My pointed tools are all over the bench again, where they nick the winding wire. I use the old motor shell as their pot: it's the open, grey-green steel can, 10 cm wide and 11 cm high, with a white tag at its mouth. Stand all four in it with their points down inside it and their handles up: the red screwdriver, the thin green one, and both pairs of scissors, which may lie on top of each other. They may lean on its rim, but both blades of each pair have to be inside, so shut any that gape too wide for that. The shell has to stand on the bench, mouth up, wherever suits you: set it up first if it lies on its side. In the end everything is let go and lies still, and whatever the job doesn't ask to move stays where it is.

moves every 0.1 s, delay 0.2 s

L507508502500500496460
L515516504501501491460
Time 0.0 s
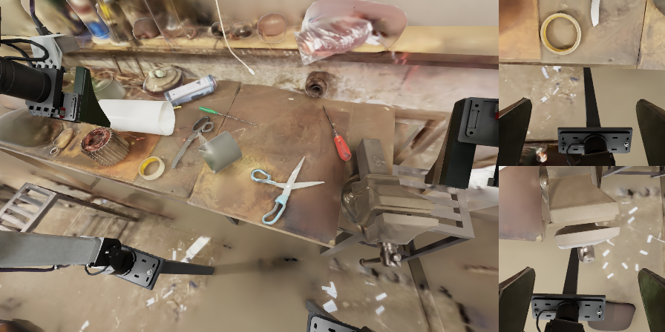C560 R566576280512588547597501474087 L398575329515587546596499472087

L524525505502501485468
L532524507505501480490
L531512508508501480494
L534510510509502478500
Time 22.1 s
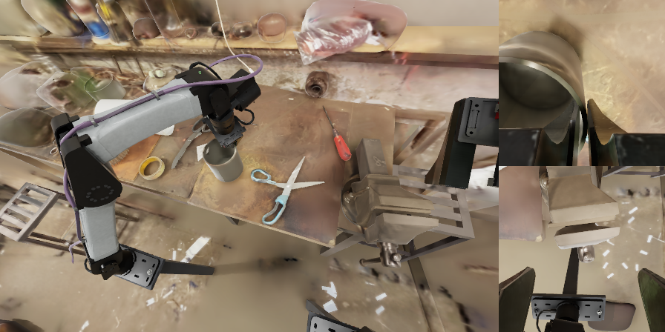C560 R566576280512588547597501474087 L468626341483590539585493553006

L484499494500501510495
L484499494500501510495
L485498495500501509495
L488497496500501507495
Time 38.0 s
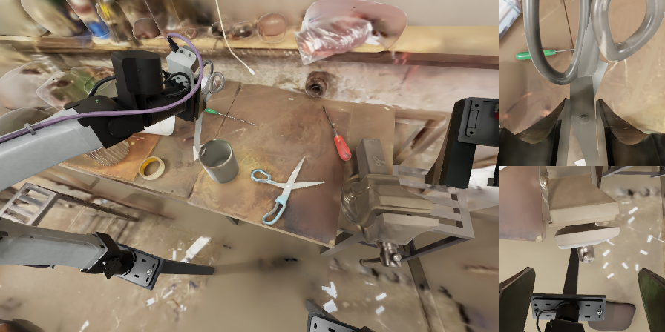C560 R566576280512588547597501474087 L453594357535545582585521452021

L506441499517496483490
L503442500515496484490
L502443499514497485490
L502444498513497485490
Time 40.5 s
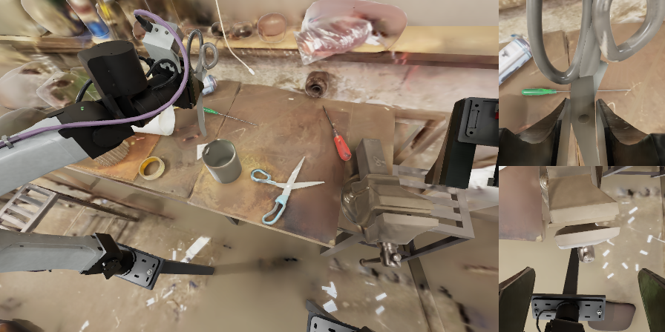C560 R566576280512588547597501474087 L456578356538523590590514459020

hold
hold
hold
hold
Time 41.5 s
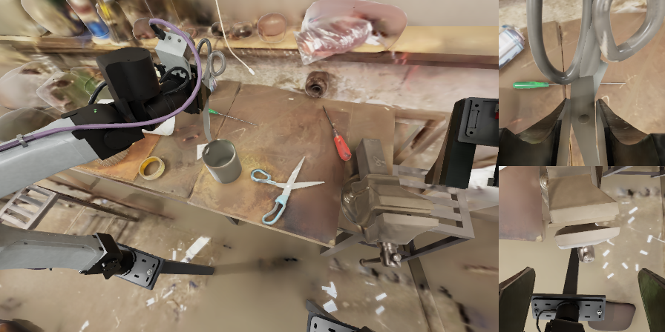C560 R566576280512588547597501474087 L460585354537527589590512458020

L495517493502494490490
L497509492505495489490
L500505491507496489490
L500505491506497490490
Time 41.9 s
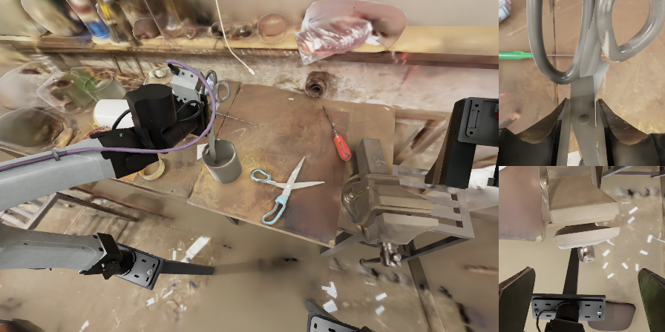C560 R566576280512588547597501474087 L458600351534531589592509461020

L499506490505497492490
L500501493506497491490
L500504492506497492490
L500504493505498493490
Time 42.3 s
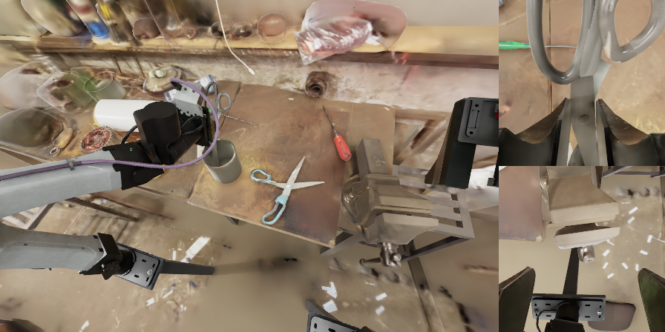C560 R566576280512588547597501474087 L457607348534529589592508462020

L501502494505498493490
L501501496504498494490
L501503496504498495490
L500504496503498495490
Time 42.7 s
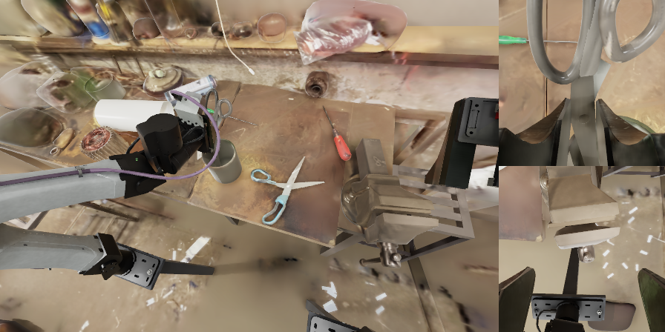C560 R566576280512588547597501474087 L457610346535527590592506462020

L500507495502498496490
L500507495502498496490
L500506495502498496490
L500504496502498496490
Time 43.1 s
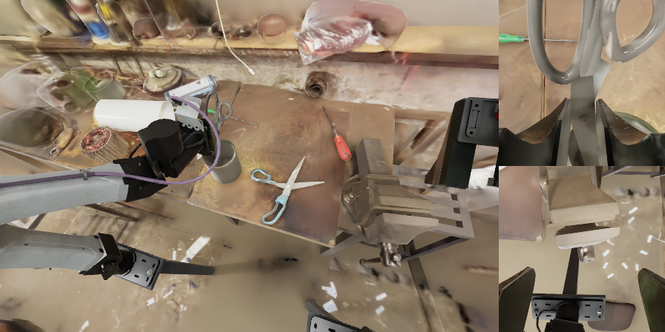C560 R566576280512588547597501474087 L457612345535526590592506462020

L500501497502498497490
L500499498502498497490
L500500498502498497490
L500500498502498497490
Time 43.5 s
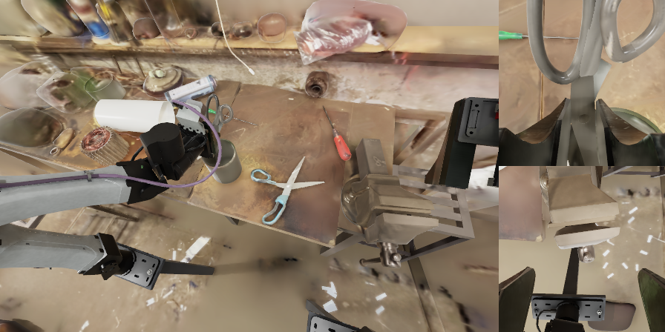C560 R566576280512588547597501474087 L457613345535526590593506462020

L500500497501498497490
L499500498501498498490
hold
hold
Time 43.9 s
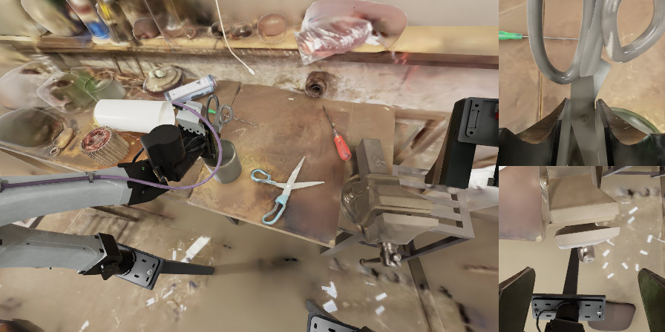C560 R566576280512588547597501474087 L458613345535524591593505463020

hold
hold
hold
hold
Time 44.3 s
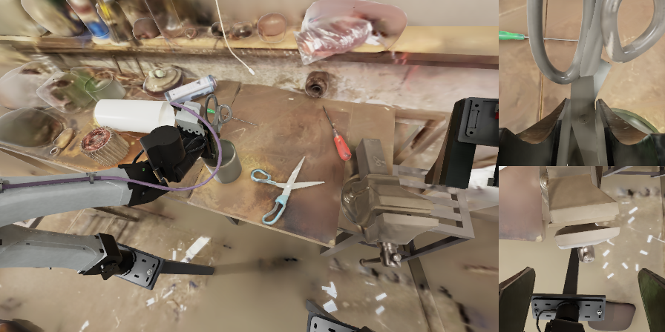C560 R566576280512588547597501474087 L457613345533523591594504465020

L501501499500501500520
L500501499500501500520
L500501499500501500517
L500503499
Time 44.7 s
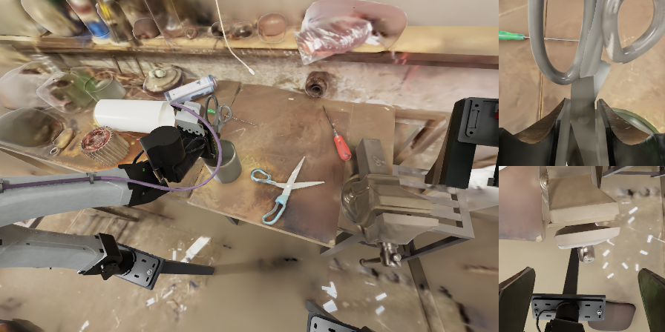C560 R566576280512588547597501474087 L457612345534522592594503465038

L499504498
L500504498
L500504499
L496501489
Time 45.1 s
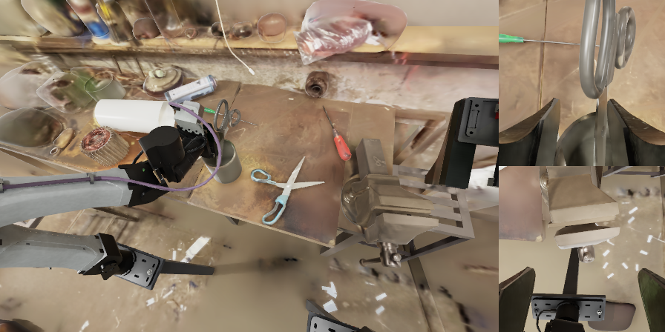C560 R566576280512588547597501474087 L457612345534522592594503465039

L493498480
L492494466498501502500
L493486460
L492487465499499501500
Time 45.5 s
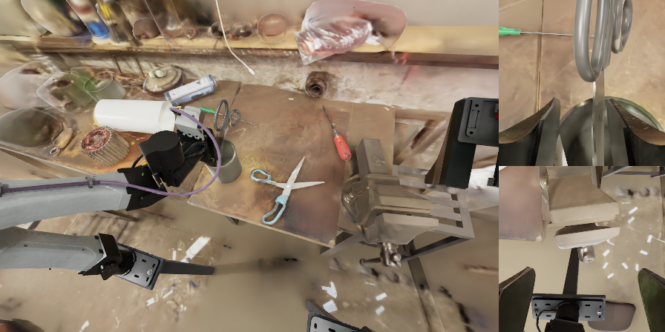C560 R566576280512588547597501474087 L457614339536524590592504462039

L503497472496500505500
L514506479493501509500
L526507479492503511500
L521501489494501508500
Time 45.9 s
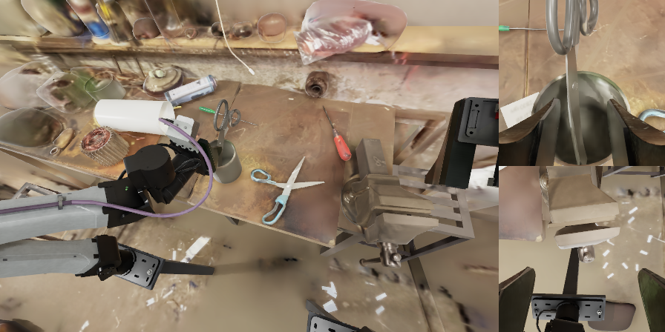C560 R566576280512588547597501474087 L459609329540523589591503458039

L522503492494502508540
L524507492492503510540
L535507489491505512527
L539510486489507513505
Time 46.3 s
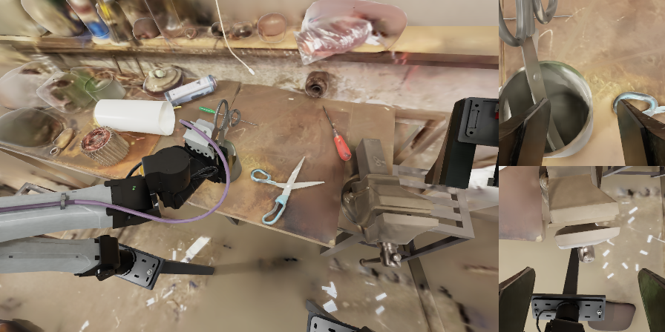C560 R566576280512588547597501474087 L470611324544533584587507452078

L537516486487509514500
L528519487488508513500
L525525485485510515500
L527528483483512516500
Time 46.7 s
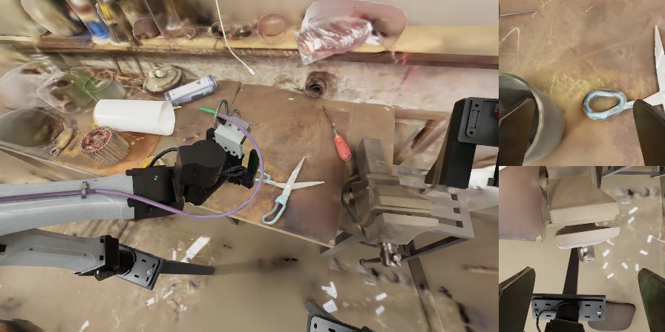C560 R566576280512588547597501474087 L482612321546542578583510445082

L529529482481513517500
L526531479480514518500
L519532477479514520500
L515531476479514520500
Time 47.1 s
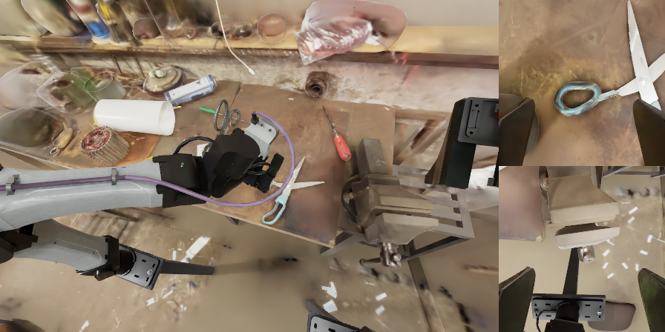C560 R566576280512588547597501474087 L494619318548560564574511434082

L511530476478513521500
L506529476479513521500
L498524480483510518500
L493523481485510517500
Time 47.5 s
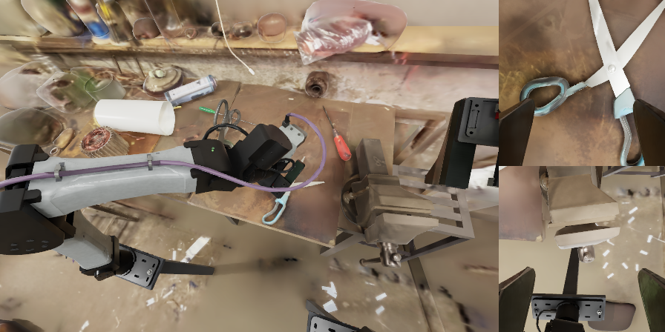C560 R566576280512588547597501474087 L502625314546574548566508425082

L491521483486510517500
L495518485486509515500
L493516488488508514500
L490515488489507513500
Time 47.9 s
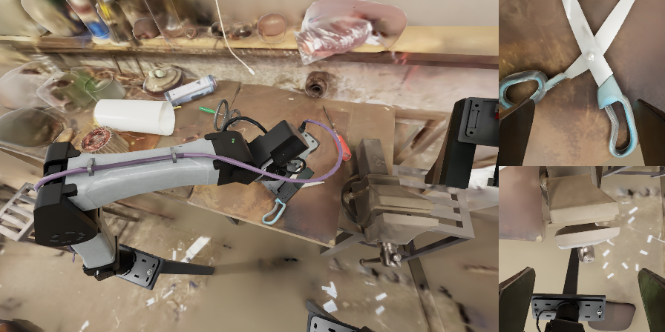C560 R566576280512588547597501474087 L504630309541584535559505419082

L489514488490507513500
L490514489490506512500
L491514489490506512500
L490514489491506512500
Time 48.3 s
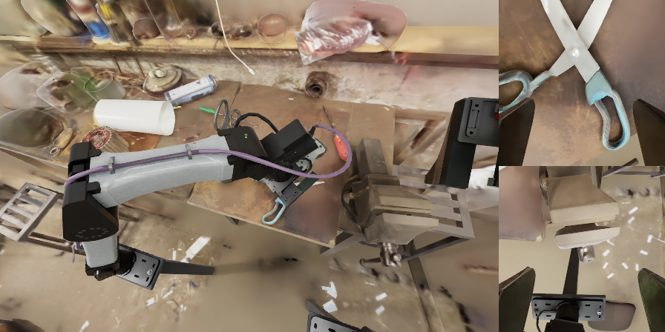C560 R566576280512588547597501474087 L506632307537589526554503416082

L489512491492505511500
L487510493494504509500
L487507495495503508500
L488506496496502507500
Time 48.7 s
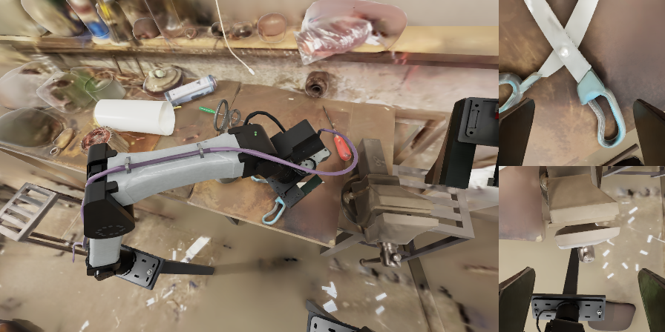C560 R566576280512588547597501474087 L506634305533592520551500414082

L489506497496502507500
L490506497497502506500
L491506497497502506500
L491505498498501505500
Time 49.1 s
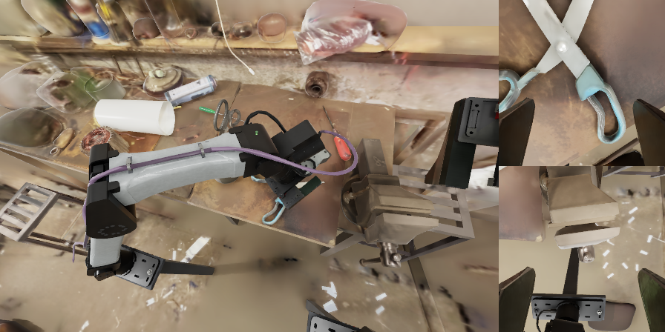C560 R566576280512588547597501474087 L506635304531593518549500413082

L494503499498500503500
L496501500
L498500502
L500499502
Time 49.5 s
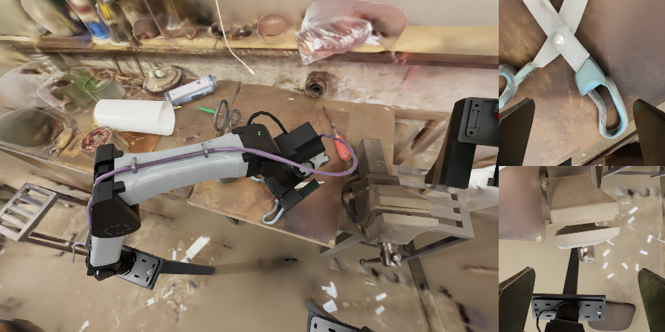C560 R566576280512588547597501474087 L504636303528595515548500412082

L500499502
hold
hold
hold
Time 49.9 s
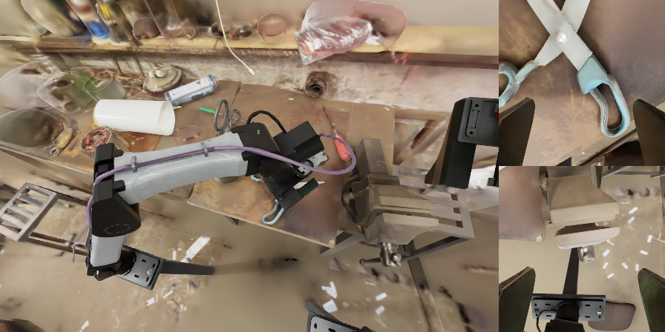C560 R566576280512588547597501474087 L503636304527595515549500413082

L506506511
L510511518
L510513519
L505518515
L503518508
L505516505
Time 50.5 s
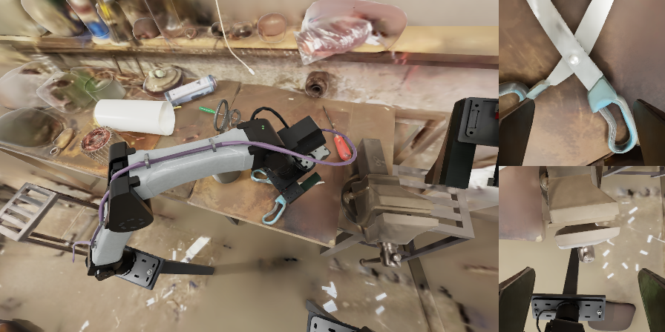C560 R566576280512588547597501474087 L506639309528595516550500413082

L507515505
L508512506
L508510506502501497500
L508510505502501497500
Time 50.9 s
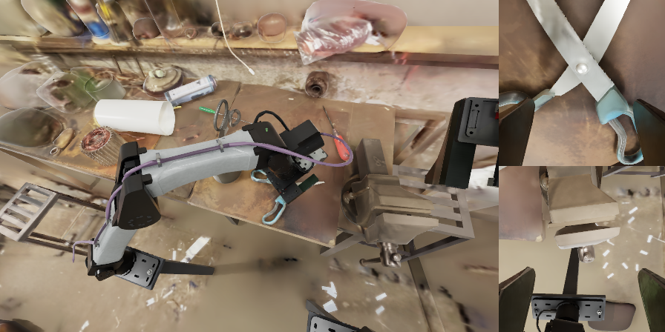C560 R566576280512588547597501474087 L505644310525596514549500413082

L508511503502501497500
L505514502
L503517501
L503515501
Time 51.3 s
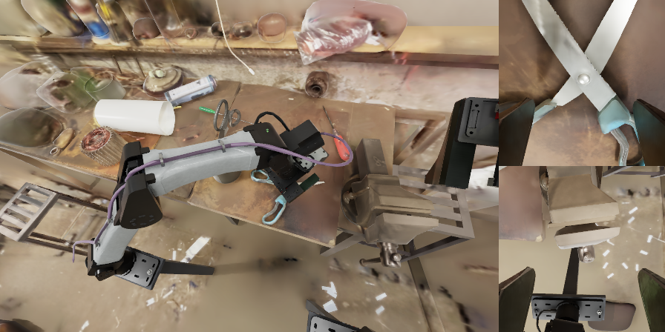C560 R566576280512588547597501474087 L506645311527595515549500413082

L503512501
L503510501
L502510500
L502510500
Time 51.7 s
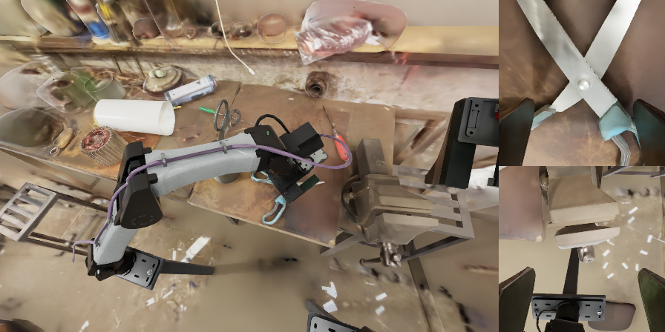C560 R566576280512588547597501474087 L506646311527595516549500413082

L502510500
L502507500
L501505500
L501503500
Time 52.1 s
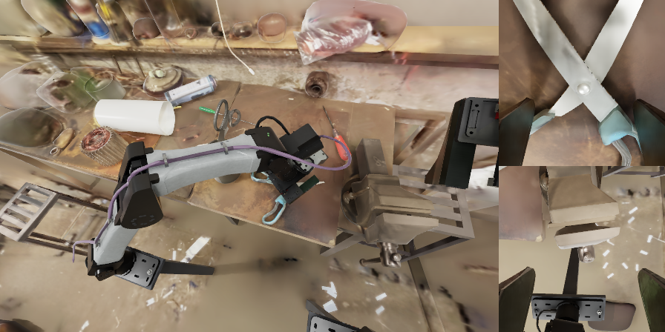C560 R566576280512588547597501474087 L507647311527595516549500413082

L501503500
L501503500500500500460
L501503500500500500460
L500503500500500501460
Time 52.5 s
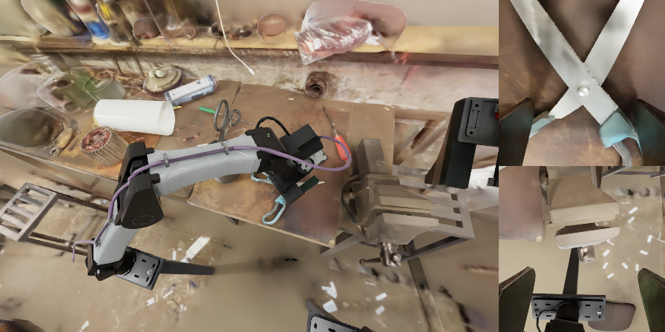C560 R566576280512588547597501474087 L507648311528595515548500412066

L497503499500500502460
L497503499500500502464
L497503499500500502472
L497503499500500502472
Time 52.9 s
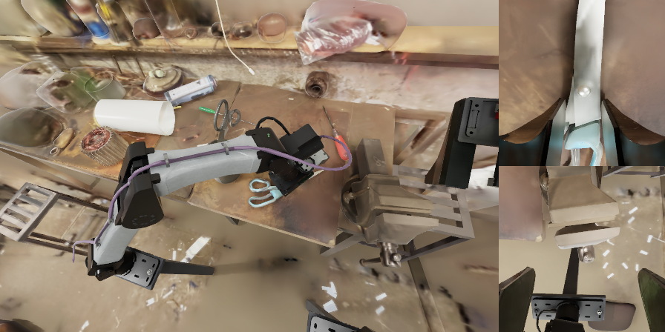C560 R566576280512588547597501474087 L508648311529594515548499412030

L497503499500500502472
L497503499
L497503499
L497503500
L497503500
L497502500
L497502500
L497502500
L497502500
L497502500
L497503500
L497502500
L497503500
L497503499
L497495499
L497488500
L496473498502502503490
L494458496504504504490
L488444493509508507490
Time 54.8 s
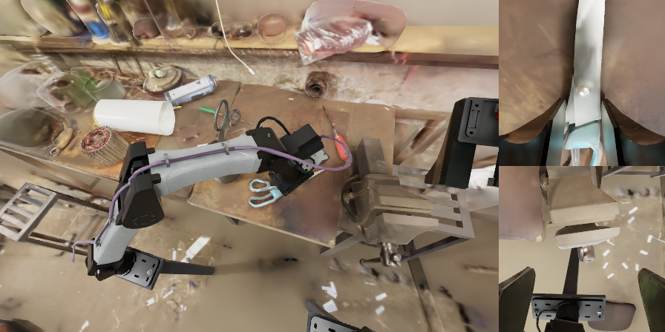C560 R566576280512588547597501474087 L508647311528595515548500412030

L485434488514513508490
L480433486517517510490
L474432486518518510490
L469426497519518509490
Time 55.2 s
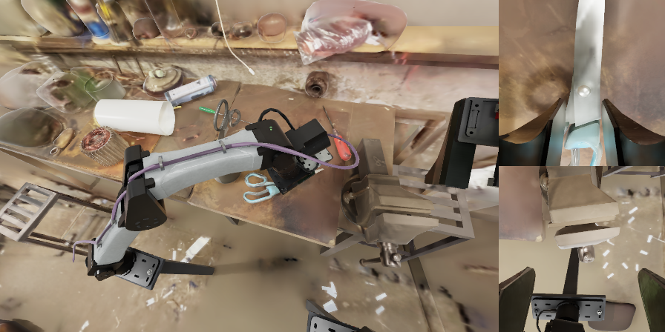C560 R566576280512588547597501474087 L504640309519596520538512408030

L476429504515512502490
L472428510516513502490
L465436514516514505490
L458441518516516509490
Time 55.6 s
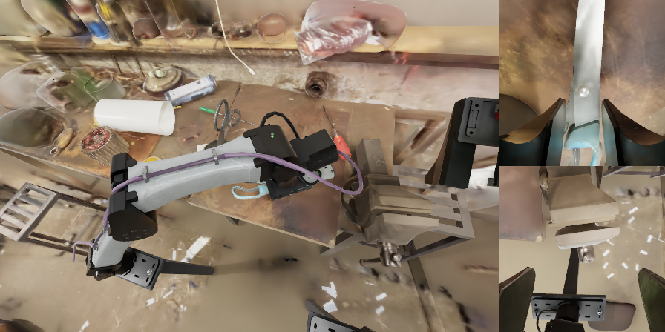C560 R566576280512588547597501474087 L499630307513595529521526406030

L466447516514513506490
L466447519513513505490
L463446523514513505490
L465448523513511504490
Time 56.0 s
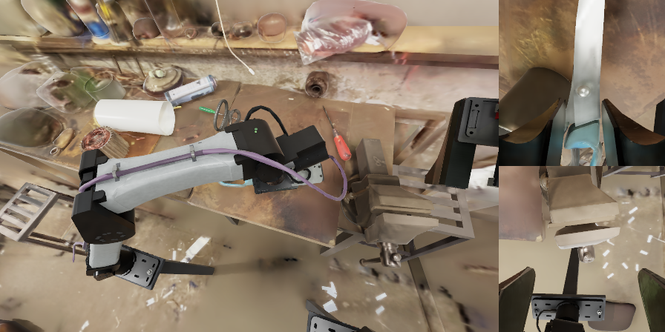C560 R566576280512588547597501474087 L489624310506593537503537407030

L464445528514511504490
L464445529514512505490
L466448526513512505490
L465446527513513505490
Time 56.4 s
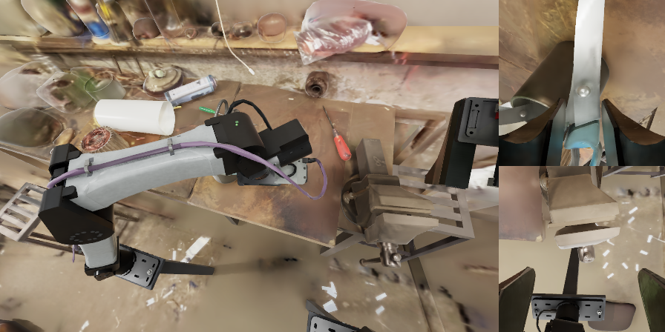C560 R566576280512588547597501474087 L479618316501591542487542410030

L463445527514513506490
L465446525514512505490
L462442526515513507490
L459438527515514509490
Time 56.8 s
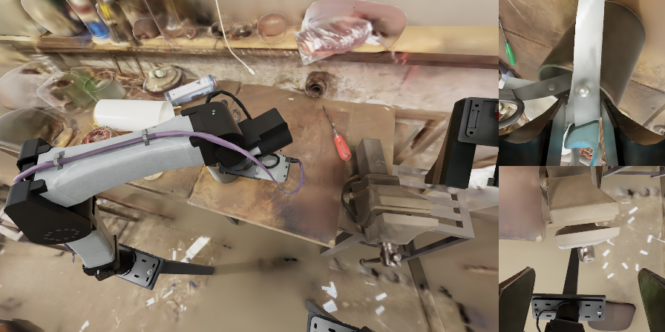C560 R566576280512588547597501474087 L469612323495588548470544415030

L454435526516515512490
L452432524517516513490
L450434518517516515490
L451437513516516517490
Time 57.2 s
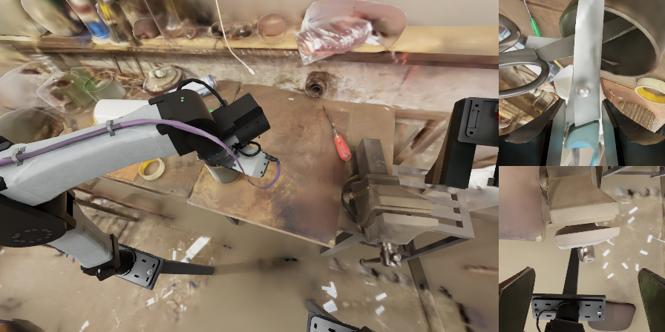C560 R566576280512588547597501474087 L458603330491583555452545425030

L457445511516513516490
L463452509515511514490
L469458508514508511490
L474460507513506507490
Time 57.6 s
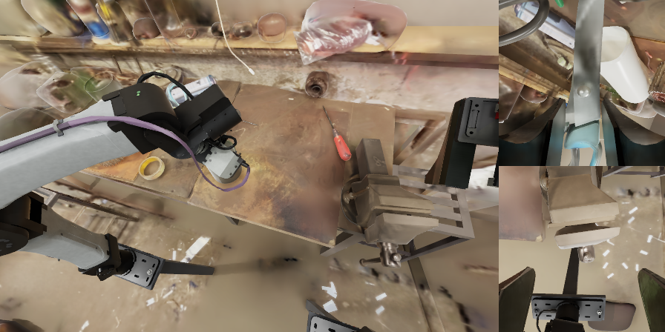C560 R566576280512588547597501474087 L448595332485577562434540436030

L479461508513504503490
L481462508513503501490
L482464509514502501490
L482465508514502501490
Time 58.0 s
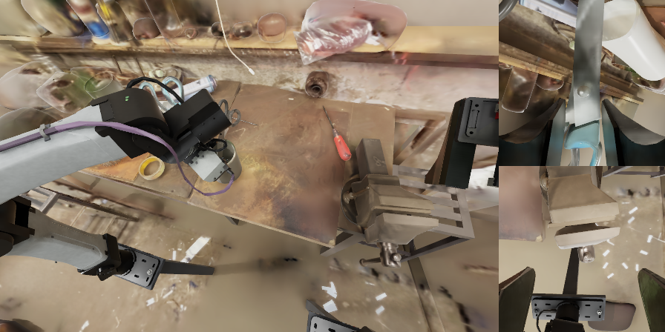C560 R566576280512588547597501474087 L443593334480572567424531444030

L482464508514502500490
L483463507513501499490
L486463506512500496490
L488465504511499495490
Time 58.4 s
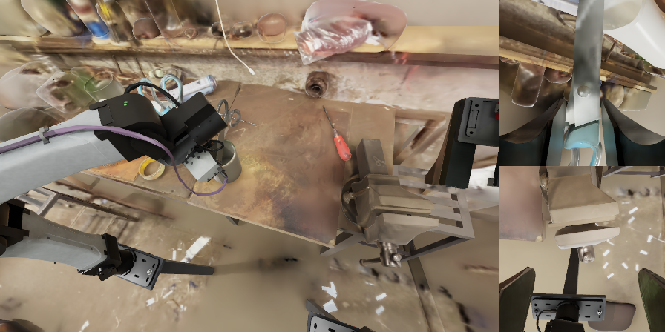C560 R566576280512588547597501474087 L441592335478569569420527447030

L489467502511499494490
L489468501510498494490
L488468501510498493490
L488468501510498493490
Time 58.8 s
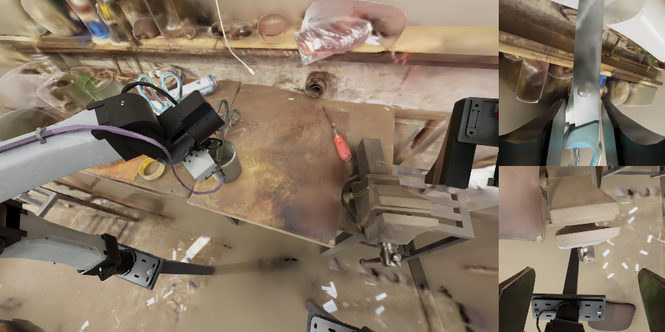C560 R566576280512588547597501474087 L440591337478567571418527449030

L489470500509498493490
L492478500507499495490
L497489500504499498490
L500498501
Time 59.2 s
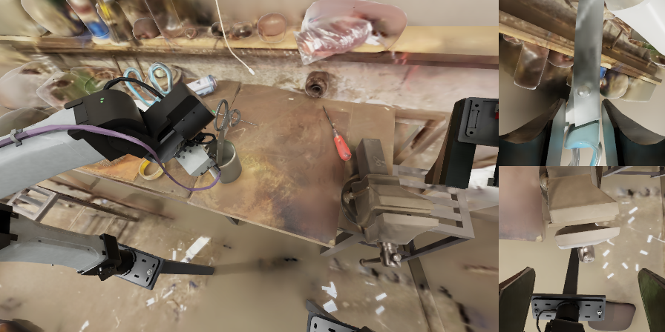C560 R566576280512588547597501474087 L438585337480563575420534450030

L501502501
L502503500
L502503500
L502503500
